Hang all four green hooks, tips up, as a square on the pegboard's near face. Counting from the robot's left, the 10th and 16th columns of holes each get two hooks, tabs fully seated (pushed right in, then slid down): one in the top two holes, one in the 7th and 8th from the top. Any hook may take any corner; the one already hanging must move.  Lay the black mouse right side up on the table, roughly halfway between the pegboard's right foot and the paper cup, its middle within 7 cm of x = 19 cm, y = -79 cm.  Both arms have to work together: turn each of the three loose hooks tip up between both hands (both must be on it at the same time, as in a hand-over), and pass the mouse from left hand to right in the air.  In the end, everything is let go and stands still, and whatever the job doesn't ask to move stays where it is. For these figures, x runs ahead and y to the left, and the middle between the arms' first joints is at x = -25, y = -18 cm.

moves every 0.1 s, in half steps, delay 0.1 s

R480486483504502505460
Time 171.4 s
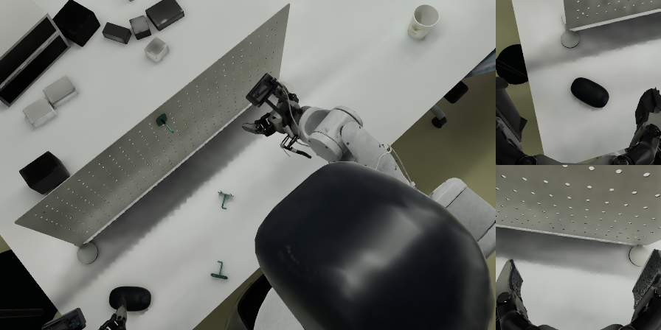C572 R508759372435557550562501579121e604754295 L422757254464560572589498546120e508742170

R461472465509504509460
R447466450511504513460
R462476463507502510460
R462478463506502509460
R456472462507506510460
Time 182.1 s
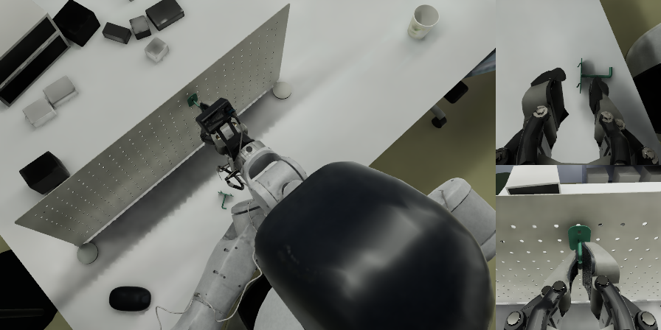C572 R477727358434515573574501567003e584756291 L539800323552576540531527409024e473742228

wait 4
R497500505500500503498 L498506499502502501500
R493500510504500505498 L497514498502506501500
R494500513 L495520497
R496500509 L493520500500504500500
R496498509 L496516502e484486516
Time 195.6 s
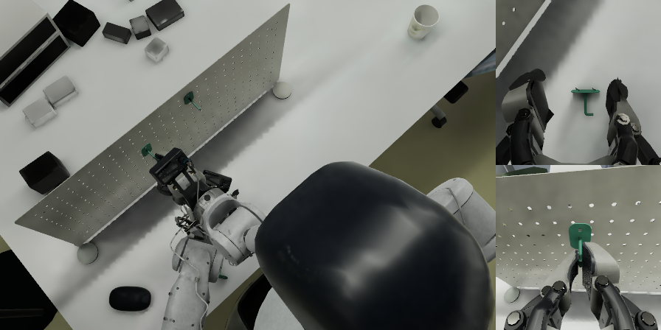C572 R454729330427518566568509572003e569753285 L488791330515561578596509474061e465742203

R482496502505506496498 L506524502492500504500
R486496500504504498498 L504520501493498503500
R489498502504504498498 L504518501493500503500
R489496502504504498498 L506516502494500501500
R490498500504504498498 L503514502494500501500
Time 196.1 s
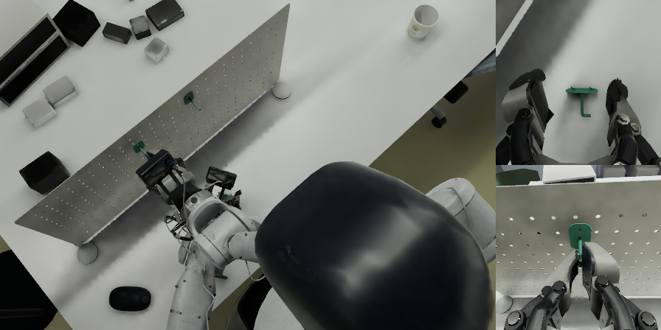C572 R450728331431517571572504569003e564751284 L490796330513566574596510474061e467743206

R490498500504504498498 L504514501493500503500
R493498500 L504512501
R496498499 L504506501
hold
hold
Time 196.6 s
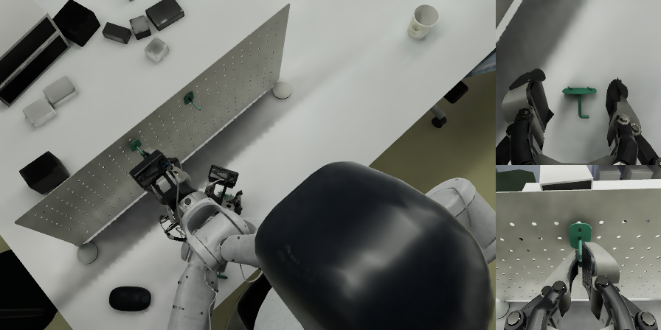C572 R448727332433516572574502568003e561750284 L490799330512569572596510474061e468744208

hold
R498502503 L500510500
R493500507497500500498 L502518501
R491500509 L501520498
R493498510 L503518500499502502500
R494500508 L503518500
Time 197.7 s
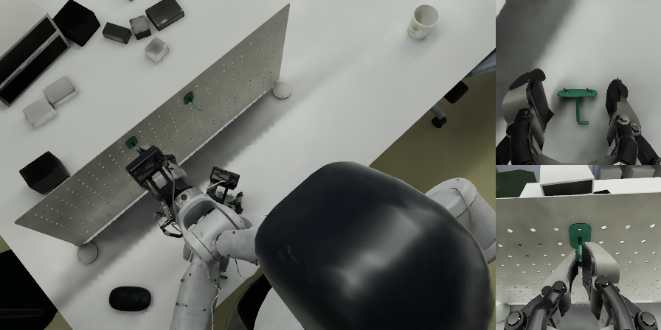C572 R446728333433517572574503568003e559750286 L491805331512569572596511473061e469744209

R500510503 L502512501
R500512503 L502512501
R502510501 L502506501500500500464
R502508501 L500502500500500500464
R500506503 L500500500500500500476
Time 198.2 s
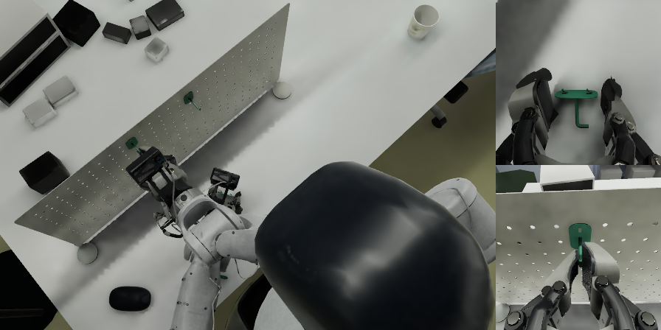C572 R446729333433517572573503568003e560750286 L491807331512569572596511473047e470744210

R500506503 L500500500500500500480
R502506504 L500500500500500500480
R502504504 L500500500500500500480
R502504501
R502504501
R500504503
R500504503
R503504502
R503504502
R500504503
R500504503
R500504503
R500504503501502498516
R500504503501502498516
R502504501498500499512
hold
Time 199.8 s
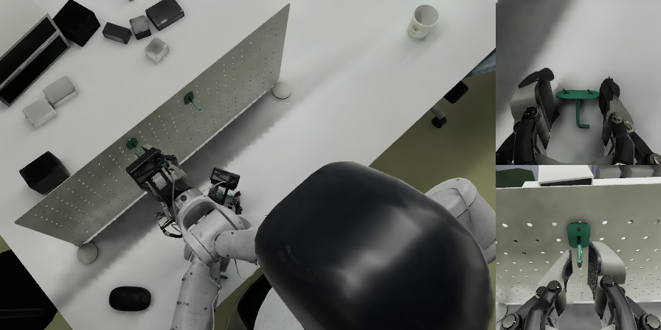C572 R446730334433517573574502567017e560750286 L491807331512569572596511473045e470744210

hold
hold
hold
R512500486 L496472502503496492490
R524500473 L492442504503492485490
R524500470 L488438504505492486490
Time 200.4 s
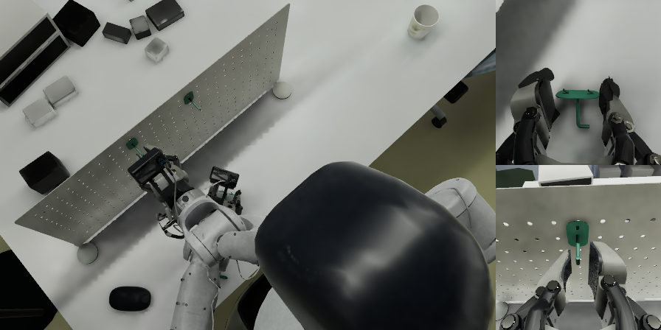C572 R448729332433517573574502567018e562751286 L491803332513568572597508475045e469744209

R539500486500498503500 L478454507507488480490
R560500498501498506500 L470464508507484473490
R569500517500496507500 L464470509508482474490
R565498529500494507500e571516494 L467472509508484474490
R551496531e552510485 L477484505505488479490
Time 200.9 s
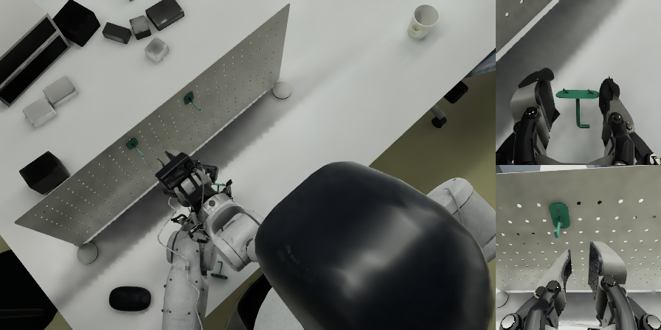C572 R460729331431514571572505570018e573754286 L486792334518559579598489486045e469744206

R552502530498500506500 L474484506506488482490
R557500533500496507500 L477480508506486477490
R551500531 L483484507506488482490
R551498531501498506500 L489484509507488480490e523510499
R558500532499496509500 L491480513507486476490
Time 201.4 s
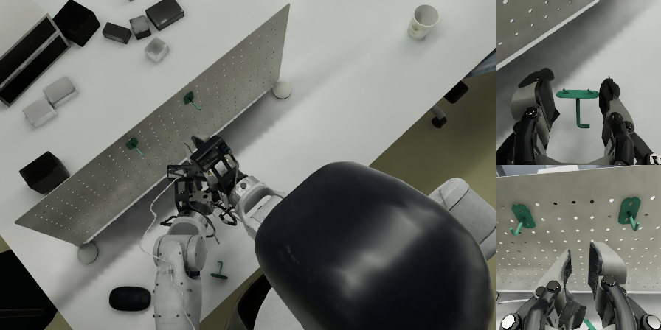C572 R473728339428511569569509571018e588756287 L480786337519552584596472496045e471745205

R552502530501498506500 L492482511505488479490
R552508527501498506500 L495482511505488479490
R558514529500494507500 L500480514507486476490
R550516526501496506500 L501486513506488482490
R548528522501498506500 L504486512504488481490
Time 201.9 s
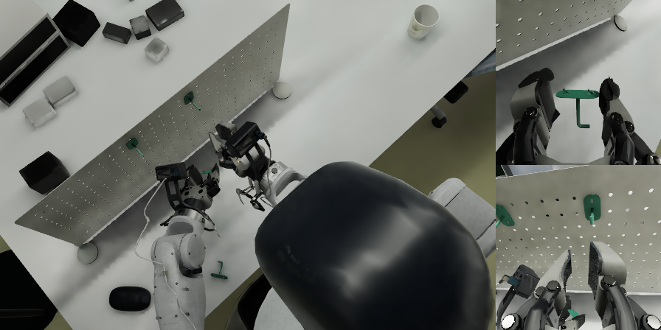C572 R485730346425506565566514574018e605754288 L479781340519543588589454504045e476747206

R552540517499496509500 L507480517506486475490
R546540515498496506500 L507484515507488480490
R536550508499496504500 L510484514507488480490
R532562503500496507500 L514482518506486475490
R526560501 L516484516505488479490
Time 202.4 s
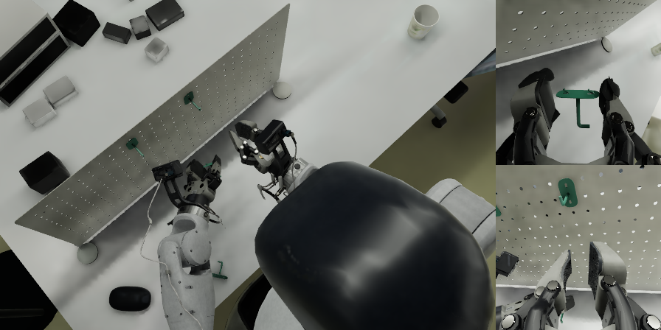C572 R495738349422499562561519577018e619750286 L481776345516535592578438510045e483749208

R520562497499498502500 L516486516507488480490
R514564490500496507500 L519484518507486476490
R513564492498496503500 L518486516504488481490
R511562491498496503500 L518486516504488481490
R511558491501496506500 L517482517508488479490
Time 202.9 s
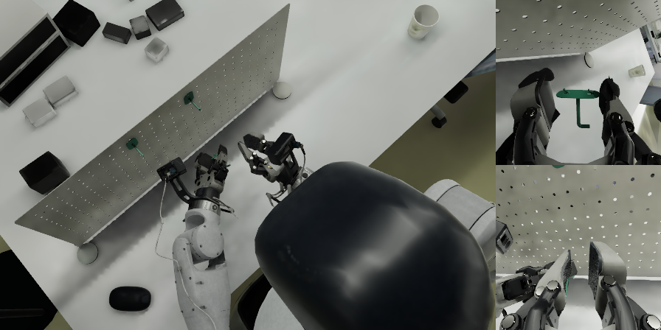C572 R499752348420495559557522579018e624747282 L485772349511527596564424515045e491750210

R511562491499498504500 L520484517507490480490
R506536495 L510496507503494490490
R503528495 L508494506503494490490
R503526492499498502500 L507494507503494490490
R503530492 L509494509503494490490
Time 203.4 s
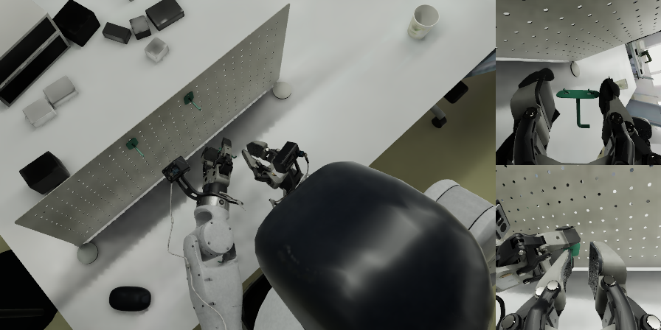C572 R501762346419492558555523580018e624747281 L489768352507522597553416515045e497751212

R503524495499498502500 L505496506501496491490
R502518497 L507498505500496493490
R502516497500500503500 L505498503502496494490
R500514497 L505498503502498494490
R500514497 L503498502502498494490
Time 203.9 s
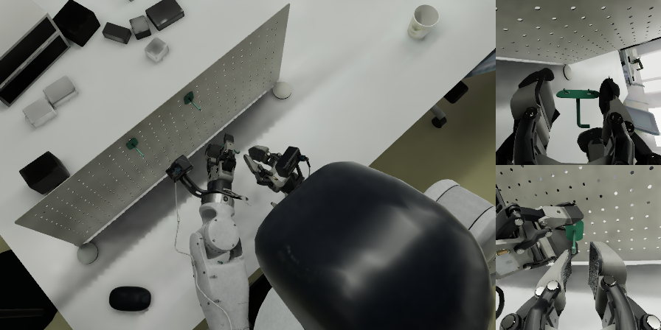C572 R502767345418491557554524581018e624747281 L490767354505520598547413515045e500751214

R501512496499498502500 L503498502501496496490
R501510496 L504498501
R500506500
hold
hold
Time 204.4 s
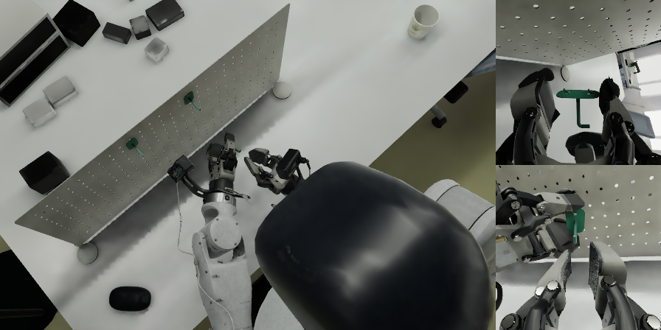C572 R502770345418491557553525581018e623747280 L491766355503519598545412516045e502751214

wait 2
R488498504499500502500
R477496508499502504500
R474494509
R482496504
R488496506
R490498507
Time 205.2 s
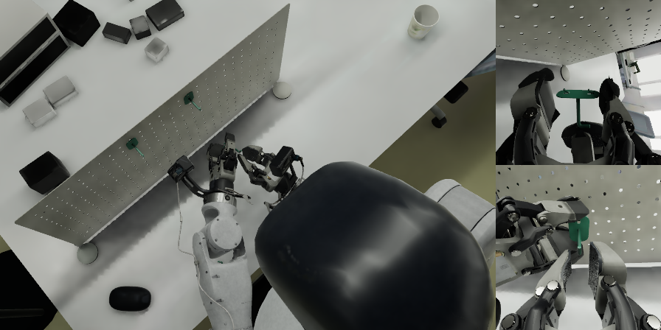C572 R498769346419489557553527581018e619749281 L491766355503519598545412516045e502751214

R489496509
R489496509
R489496509
R491496506
R495498504500500500483
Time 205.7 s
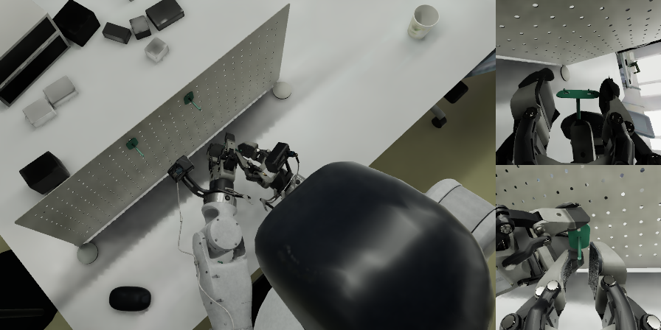C572 R495768348419489557553526581018e617750282 L491766354503519598545412516045e502751214

R497500500500500500483
R500500500500500500493
hold
hold
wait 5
L500500500501500498517
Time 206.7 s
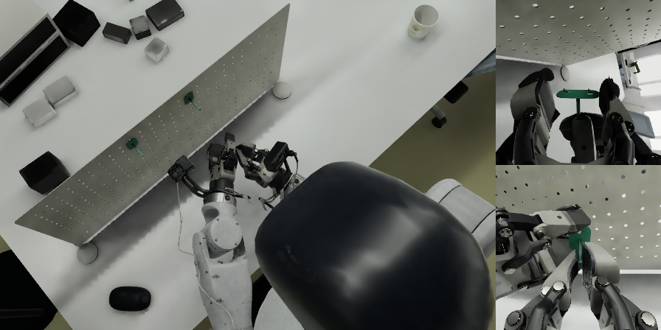C572 R495768348419489557553526581004e617750283 L491766355503519598545412516045e502751214

L499500502501500498517
L500502500501500498514
hold
hold
hold
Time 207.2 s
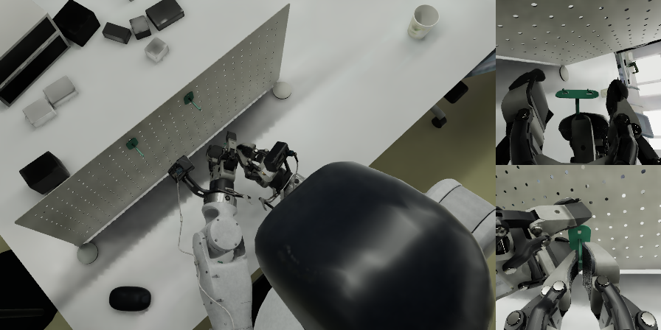C572 R495768348419489557553526581004e617750283 L491766355504519598544411515061e501751213

hold
R500502500 L490494473495504507500
R500502503 L479488446492510511500
L472484436492510514500
R502500504 L481502433489512519500
R502500504 L494518432485518524500
R502500504 L499520453490514517500
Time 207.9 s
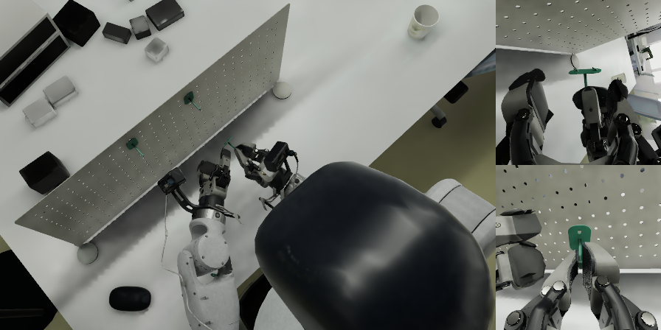C572 R495768349419489557553526581003e617750283 L487766341510527596555419517061e495751203

R502502504 L500520456490512517500
R501502506 L503528441487516522500
L501522454488512516500
R500498503 L502520455488514516500
R502500504 L504524442487518522500
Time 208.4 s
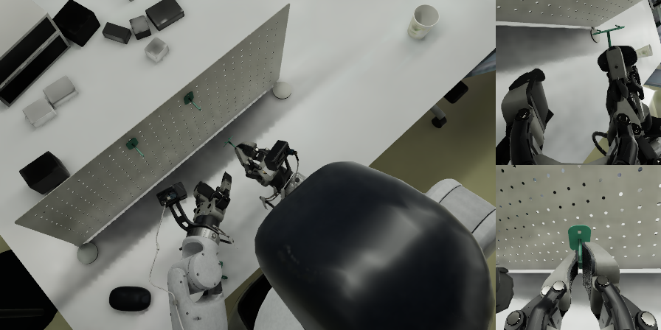C572 R495768349419489557553526581003e617751283 L487772329516539591569430518061e488749193

R502500504 L499522453490512517500e486490468
R495500507500502497498 L504522453491514516500e488490469
R487500511500504493498 L502526442488518521500
R489496509 L498522454490512517500
R480490503502504494498 L502520455490512517500
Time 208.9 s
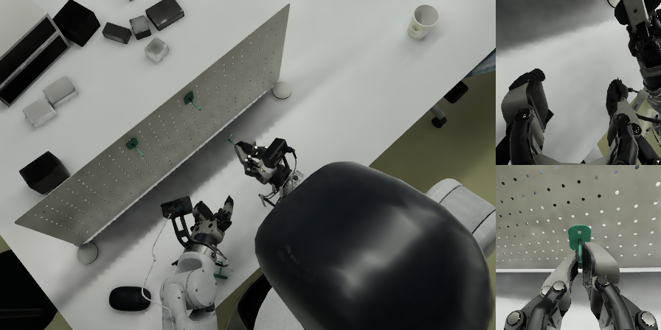C572 R495769351419492559555525580003e616751283 L487778316520551584582444514061e482746184

R472492502501508488498 L504526442485518521500
R477488498500504493498 L502522452488514516500
R476488500500504493498 L501520454490514517500
R473492503501506488498 L503526441487518522500
R476488500502504494498 L502522452488512516500
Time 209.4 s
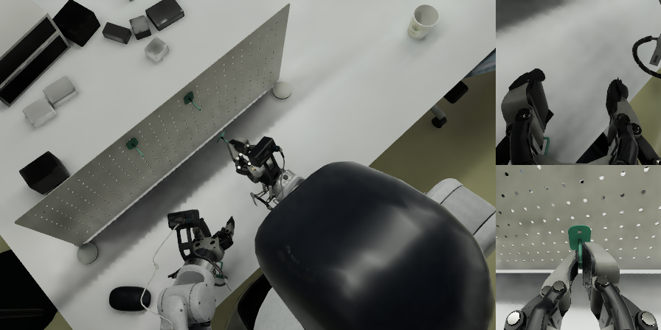C572 R490769352422499563562519577003e612752283 L487783304521562576591460508061e477742177

R477488501500504493498 L502520452490512515500
R472492502501508488498 L501526440487518522500
R476486500502504494498 L502522452488514516500
R476490500500504493498 L504518453490514515500
R475494507502506487498 L500522441487518522500
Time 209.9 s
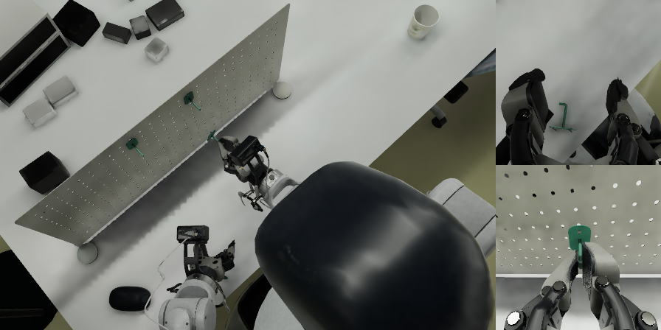C572 R485767353426506567567513573003e606754284 L487789292519572567597475500061e472737171

R478490504500504493498 L500518451488512516500e495482477
R481492506500504493498 L503512458491512513500e497486480
R481498509501506491498 L498512457491512516500
R481494509502504494498 L497512456491512516500
R487496505501502496498 L500508468493508510500
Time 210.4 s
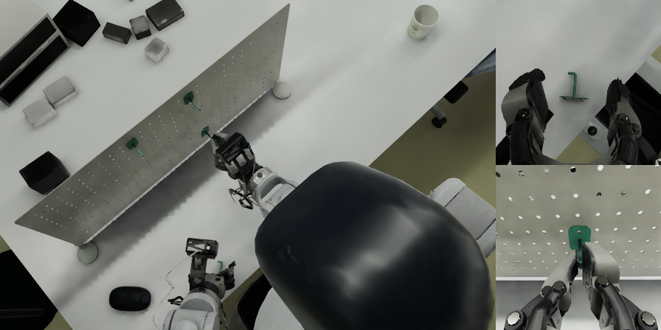C572 R480767355430511570571506570003e600755286 L486793280514580558599489490061e469732166

R491496506501502496498 L501514481494508508500
R491498506501504496498 L501520488493508510500
R491498506501504496498 L499520492493508510500
R489498505 L498514496495506507500
R492498504500500497498 L500512497497504505500
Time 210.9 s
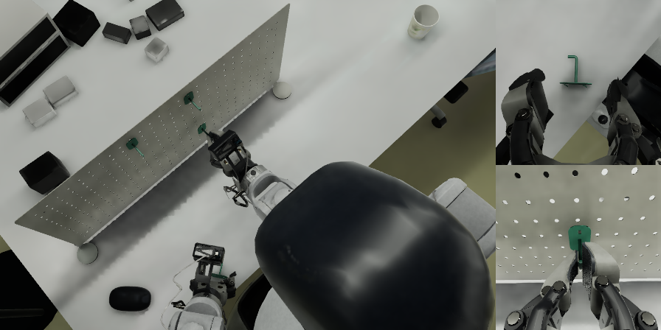C572 R478766357432514572573503568003e597756287 L486797276512584552599496484061e468731165

R494498505501502496498 L500512497497504505500
R494498505 L500512497497504505500
R493498503500502497498 L498512496497504508500
R494498501 L500508497499504504500
R496496499
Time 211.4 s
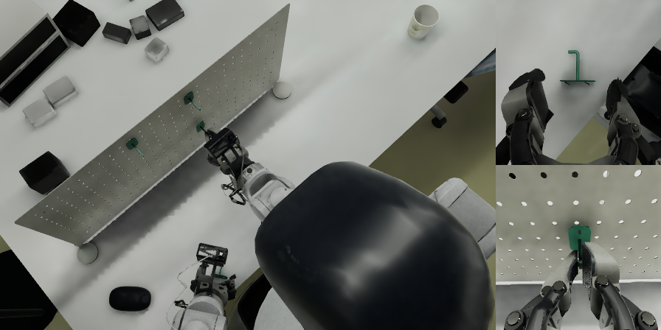C572 R477767358434516573574500567003e595756288 L486800274509586550598500481061e468732166

R498496499
hold
hold
R495500504 L499506502
R491500509502502504498 L500516500
R491502509 L502518501
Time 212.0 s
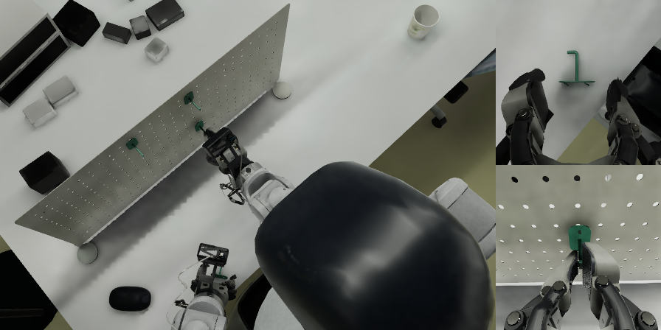C572 R476766359434516573574501567003e594756289 L486801274510586550598500481061e468732167

R493504507 L503516502
R494500508 L502514504
R494500508 L500512503
R497502505 L500512503
R499504502 L500510503
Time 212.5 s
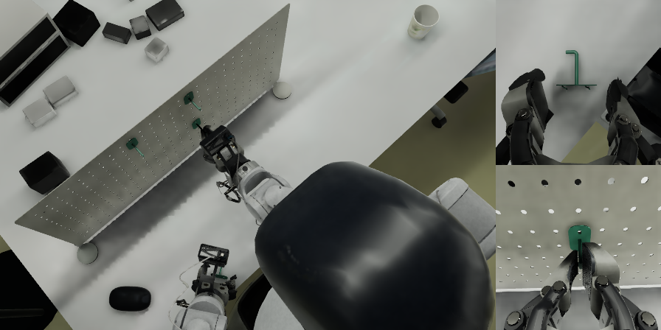C572 R475767360434515574575501567003e592756289 L486805275509586550598500481061e469733167

R502508501 L500510503
R502510501 L502510504
R502510501 L502510504
R500508500 L502510504
R500506500 L500506503500500500463
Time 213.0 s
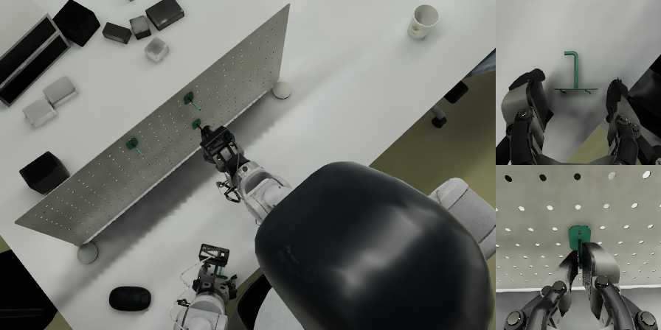C572 R475768360434514574575501567003e592756289 L487808275510586550598500481061e469733168

R500504500 L502502501500500500463
L500498503500502500475
L502498501500502500480
L499500502500500500480
L500500500500500500480
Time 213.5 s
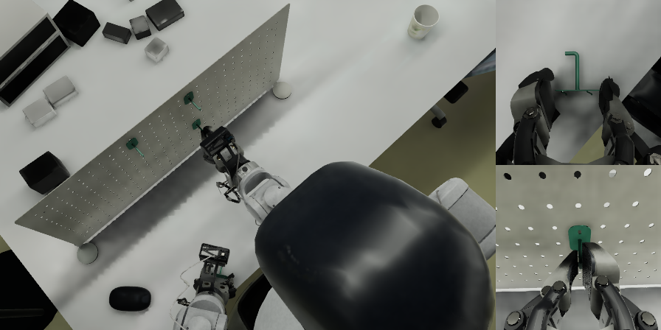C572 R475768360434514574575501567003e591756289 L486808275510586549598500480045e469734168

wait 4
R500502500498500499516
R500502500498500499516
R499500502500500500512
hold
hold
hold
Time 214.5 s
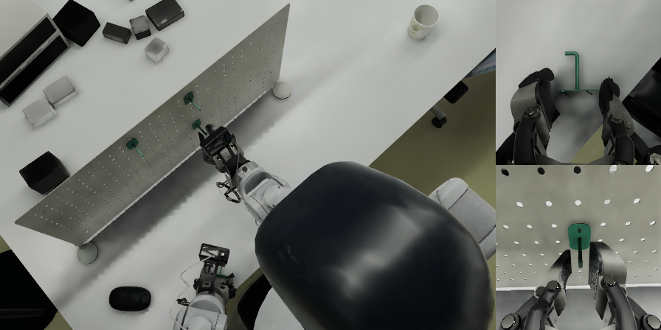C572 R475769360434515574575501567018e592756289 L486808275510586549598500480045e469733168

hold
R511498488 L498470506507506505490
R522500476 L495442514511512508490
R525502476 L492438514513512509490
R525500471498492499500 L485454528517516514490
R526496467497486500500 L483464542522522518490
R518496471494480501500 L481468548524524517490
